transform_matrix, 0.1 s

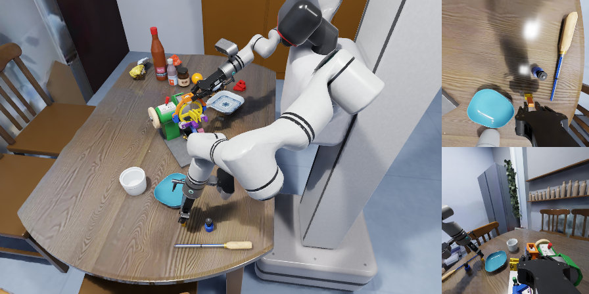R 385 -87 226, 70 63 -34, 64 -76 -12, 24. L 352 294 50, 31 5 -95, -15 99 0, 26. Camera 158 725 807, 11 -70 -71, -99 -15 -1
right matrix: 0.331 0.637 0.696 0.385 0.135 -0.762 0.633 -0.087 0.934 -0.116 -0.339 0.226; gripper: 0.024
left matrix: -0.940 -0.147 0.307 0.352 -0.139 0.989 0.049 0.294 -0.311 0.003 -0.950 0.050; gripper: 0.026

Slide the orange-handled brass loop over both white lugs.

right matrix: 0.332 0.638 0.695 0.385 0.138 -0.762 0.633 -0.087 0.933 -0.114 -0.341 0.226; gripper: 0.000
left matrix: -0.940 -0.147 0.308 0.353 -0.139 0.989 0.048 0.294 -0.311 0.002 -0.950 0.043; gripper: 0.025
